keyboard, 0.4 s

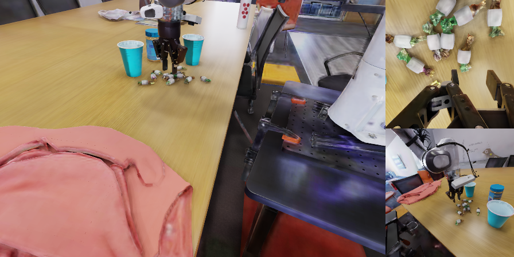R -67 315 772, 0 100 1, 80 0 -60, 41. Camera 378, 3 60 80, 100 -5 0

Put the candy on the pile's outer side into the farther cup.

> a1 f11 w3 e1 x1
